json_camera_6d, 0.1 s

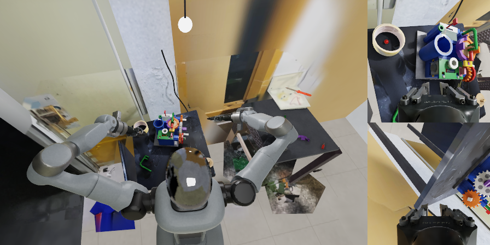R 188 -29 1422, -81 4 59, -57 17 -80, 25. L -243 76 1208, 49 22 84, 86 -25 -44, 24. Camera 1247, -2 -54 -84
{"right": {"position": [0.188, -0.029, 1.422], "rotation": [0.131, 0.984, 0.120, -0.575, 0.174, -0.800], "gripper": 0.025}, "left": {"position": [-0.243, 0.076, 1.208], "rotation": [-0.107, -0.943, 0.316, 0.862, -0.246, -0.442], "gripper": 0.024}}

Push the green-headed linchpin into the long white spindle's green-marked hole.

{"right": {"position": [0.337, -0.067, 1.473], "rotation": [0.026, 0.992, 0.120, -0.825, 0.089, -0.558], "gripper": 0.024}, "left": {"position": [-0.242, 0.076, 1.208], "rotation": [-0.107, -0.943, 0.315, 0.862, -0.246, -0.443], "gripper": 0.025}}
